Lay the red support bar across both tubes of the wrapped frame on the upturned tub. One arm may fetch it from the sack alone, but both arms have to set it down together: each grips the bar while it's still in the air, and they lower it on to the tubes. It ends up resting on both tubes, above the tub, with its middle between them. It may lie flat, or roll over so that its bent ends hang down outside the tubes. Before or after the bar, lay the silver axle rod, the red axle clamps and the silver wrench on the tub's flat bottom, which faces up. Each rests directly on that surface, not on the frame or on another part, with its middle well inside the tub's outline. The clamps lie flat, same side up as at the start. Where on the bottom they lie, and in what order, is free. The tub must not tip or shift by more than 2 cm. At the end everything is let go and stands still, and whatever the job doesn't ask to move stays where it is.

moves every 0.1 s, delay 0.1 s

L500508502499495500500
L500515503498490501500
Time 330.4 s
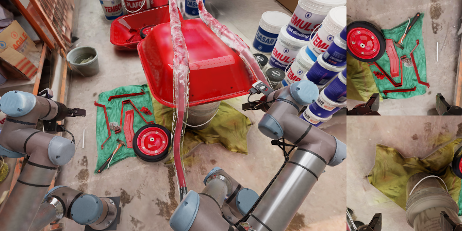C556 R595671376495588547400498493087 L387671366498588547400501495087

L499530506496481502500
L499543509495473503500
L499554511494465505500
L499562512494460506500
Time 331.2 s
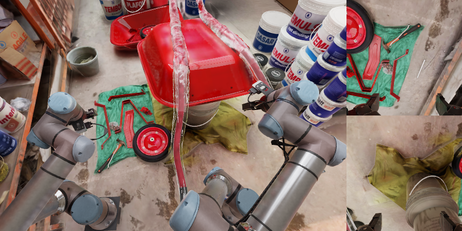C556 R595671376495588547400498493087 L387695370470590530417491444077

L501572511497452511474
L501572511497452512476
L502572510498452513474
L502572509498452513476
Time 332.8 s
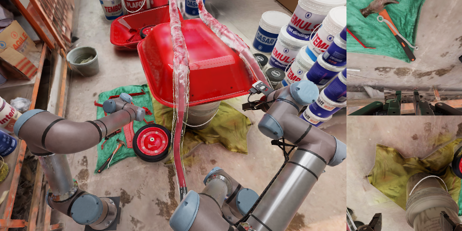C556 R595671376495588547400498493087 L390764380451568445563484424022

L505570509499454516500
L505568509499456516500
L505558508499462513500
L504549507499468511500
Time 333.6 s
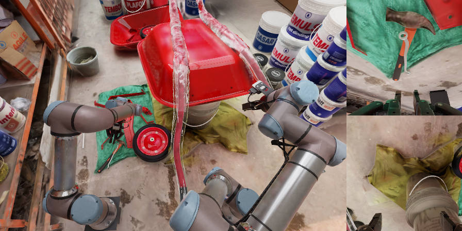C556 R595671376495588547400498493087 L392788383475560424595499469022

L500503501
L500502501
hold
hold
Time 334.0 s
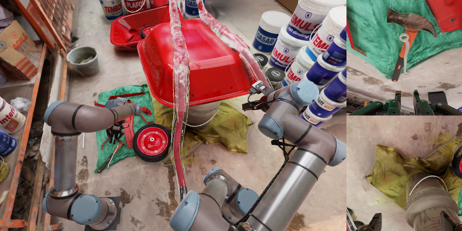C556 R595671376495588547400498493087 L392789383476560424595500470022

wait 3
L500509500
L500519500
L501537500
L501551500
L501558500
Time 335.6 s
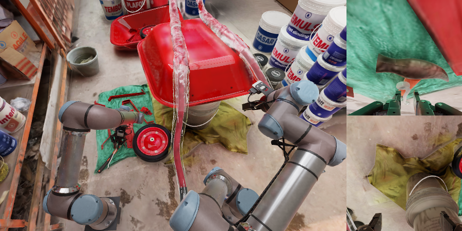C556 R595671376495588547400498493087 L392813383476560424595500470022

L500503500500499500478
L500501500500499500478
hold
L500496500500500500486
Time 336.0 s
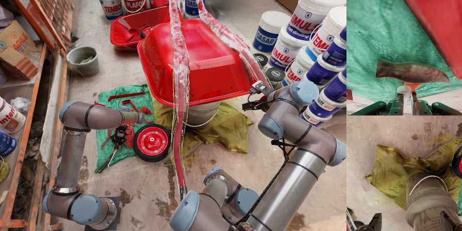C556 R595671376495588547400498493087 L392814383477560424596500470014

L500496500500500500486
L500490500500500500486
L500485500
L500473500
L500463499500500500492
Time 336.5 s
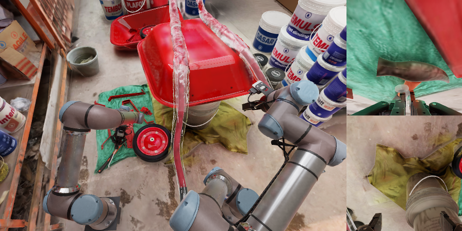C556 R595671376495588547400498493087 L392812384477560424596500471008

L500450499500500500492
L500440499500500500492
L499441499
L499445498
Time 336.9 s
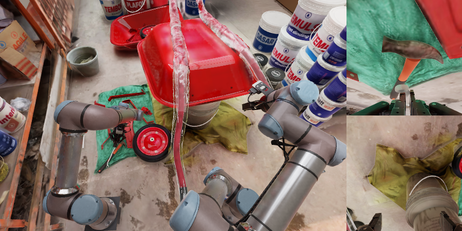C556 R595671376495588547400498493087 L392801384477560424596500471008

L499459498
L499473498
L499483498
L499490499
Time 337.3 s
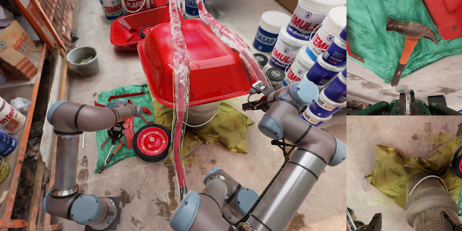C556 R595671376495588547400498493087 L392792384477560424596500471008

L499494499
L499496499
L499497499
L500498499
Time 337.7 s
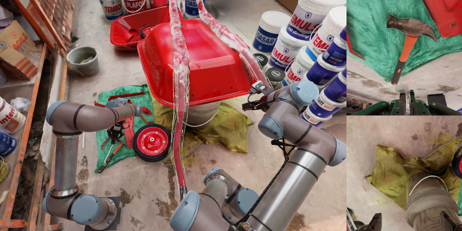C556 R595671376495588547400498493087 L392791384477560424596500471008

hold
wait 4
L504492502502504499492
L507482505504507498492
L515462510509515495492
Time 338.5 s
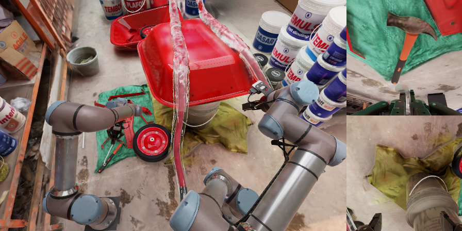C556 R595671376495588547400498493087 L393790383476561424595499469008

L522445514514521492492
L529427518518528490492
L535414522521533488492
L539404524523536487492
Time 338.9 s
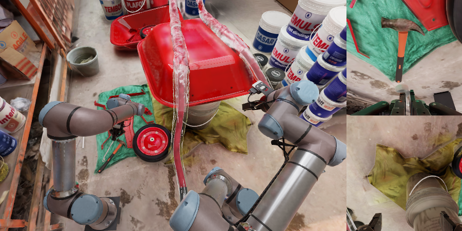C556 R595671376495588547400498493087 L397778386469569435589498455008

L543399526523539487492
L545395527523540488492
L546393528523540488492
L548392528523541489492
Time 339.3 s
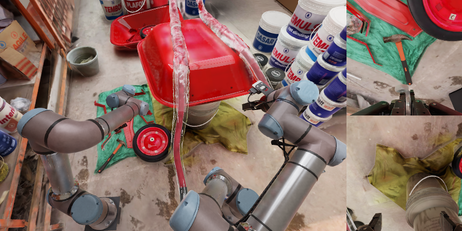C556 R595671376495588547400498493087 L408751394460584465568501426008

L549392528522540490492
L550392529522540491492
L551392529522540492492
L554392531522540494492
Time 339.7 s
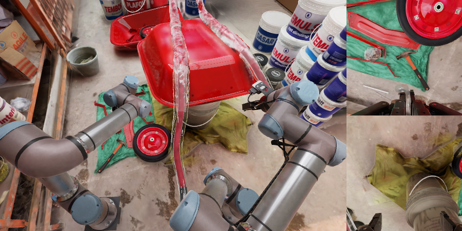C556 R595671376495588547400498493087 L419729400460591491544510411008

L556392531522540496492
L558393531522540498492
L560393532522539500492
L562394532523538502492
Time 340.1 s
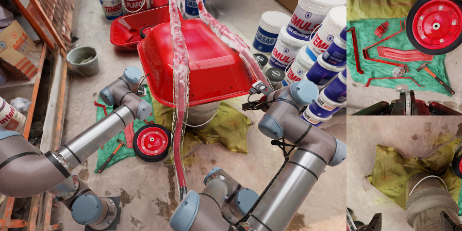C556 R595671376495588547400498493087 L432704407466592520513526404008

L563395532523538503492
L565396532523537505492
L566396531523536506492
L568397531523535507492
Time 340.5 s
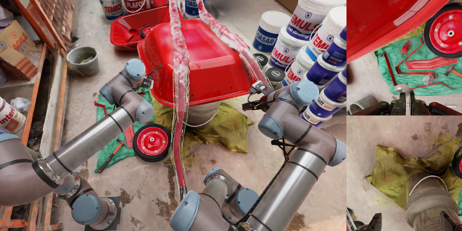C556 R595671376495588547400498493087 L449676416476583549479545413008

L569398530523535508492
L571399530523534509492
L573401529523534510492
L577405529523533511492
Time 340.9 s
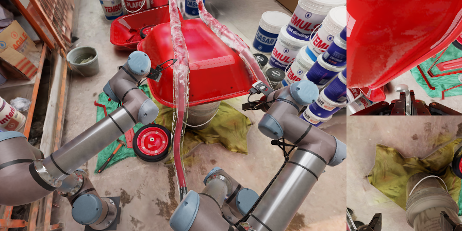C556 R595671376495588547400498493087 L463655423486573567455556431008

L580407528523532513492
L587415526522531515492
L593421525521530517492
L602438521519528521492
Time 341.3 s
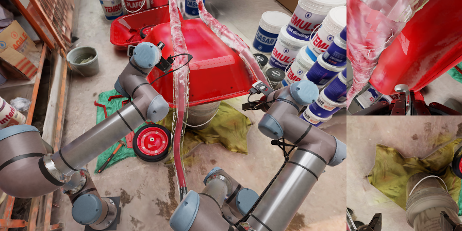C556 R595671376495588547400498493087 L482633429500558582433561457008

L609452519517527524492
L614471514512524528492
L618486509508521530492
L620501505503519533492
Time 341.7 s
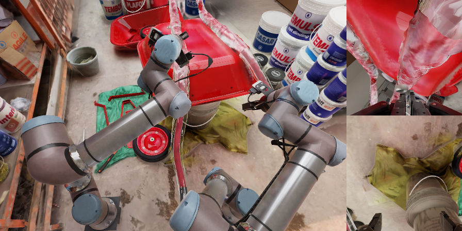C556 R595671376495588547400498493087 L508620434510547588415550482008

L620513501499517535492
L617527502497515535492
L614538503496513535492
L595548509496511530492
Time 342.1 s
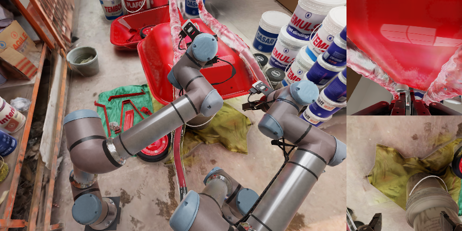C556 R595671376495588547400498493087 L540623436508550586402521497008

L578555514496509525492
L552556518497506517492
L533554522498504511492
L518545520499502506492
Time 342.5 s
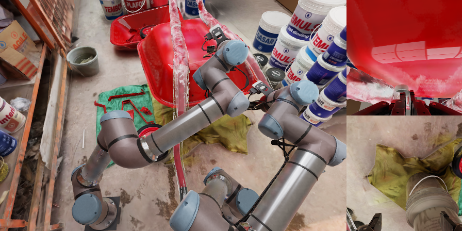C556 R595671376495588547400498493087 L557636439504554584400502504008

L510536519500501503492
L505528516
L503524513
L501516509
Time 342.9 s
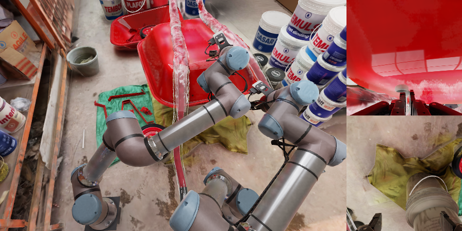C556 R595671376495588547400498493087 L559644443504554584400499505008

L501511506
L501507504500500500516
L501505503500500500516
L501504502500500500516
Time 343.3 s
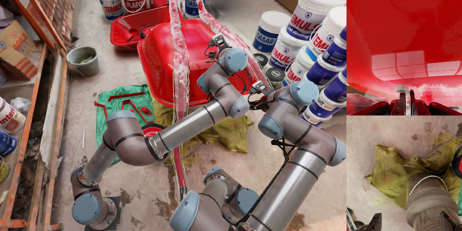C556 R595671376495588547400498493087 L560646444504554584400499505008

L500503501500500500516
L500503501500500500508
L500502501
hold
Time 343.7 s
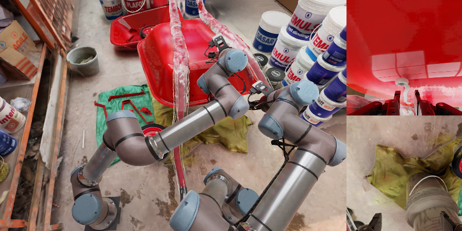C556 R595671376495588547400498493087 L560646444504554584400499505024

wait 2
L500490494
L500480488
L496465481
L492452475
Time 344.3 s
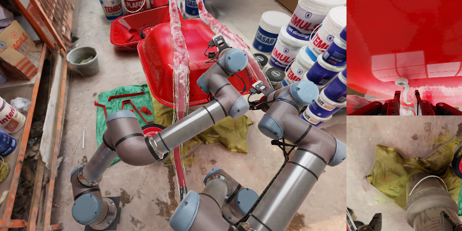C556 R595671376495588547400498493087 L560646444504554584400499505024

L469439480501500497500
L449431486501500494500
L426434498501500491506
L409440508500500490506
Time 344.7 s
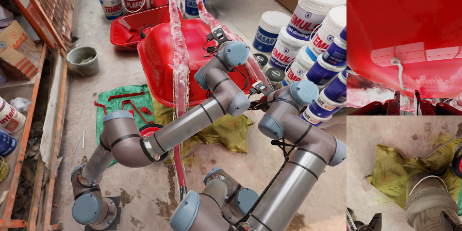C556 R595671376495588547400498493087 L552631439505553584400502505024

L397451514500499488514
L389459517500499487514
L384475516499498486516
L381487514498497485515
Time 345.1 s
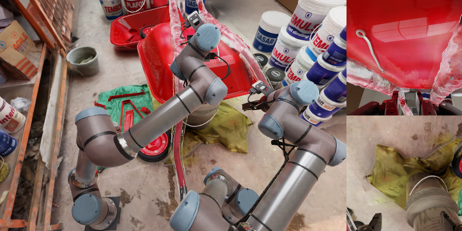C556 R595671376495588547400498493087 L528620443510553584401512504036

L381503512497496485515
L382516509496495484514
L386533507496494485514
L390545505496494486513
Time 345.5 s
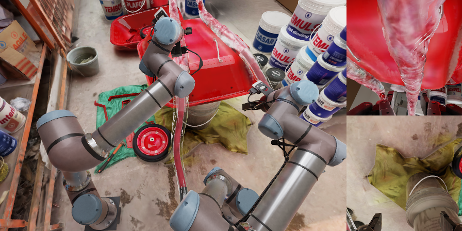C556 R595671376495588547400498493087 L503621446513554583403522501047

L396559504496493488511
L401568503495493489510
L407577502495493491508
L411582502495493492507
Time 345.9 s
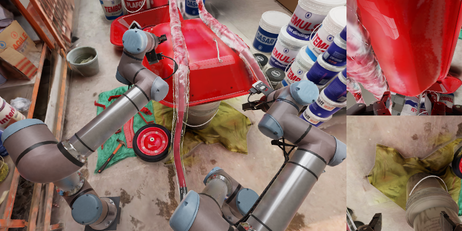C556 R595671376495588547400498493087 L475636448514556582406533494060

L416587502496492493507
L419590502496492494506
L422593503496492494506
L425595503496492495505
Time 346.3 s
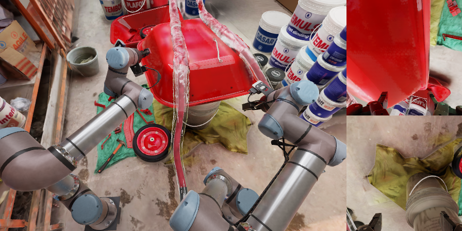C556 R595671376495588547400498493087 L455658449512558580408538486067

L430598504496491496500
L434601505496491496500
L442607509495490498500
L449610511495489499500
